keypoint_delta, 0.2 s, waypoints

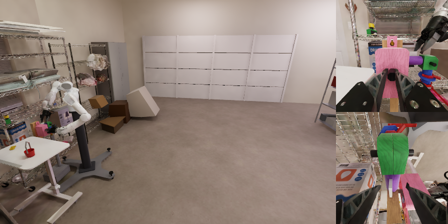R -1661 950 2139, -3 85 -53, 98 -7 -18, 65. L -1534 992 1986, -98 0 18, 18 0 98, 20. Camera 1026, 0 35 94, 100 0 0

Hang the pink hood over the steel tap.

R500500500496500501504500499 L481497504497498480504498520
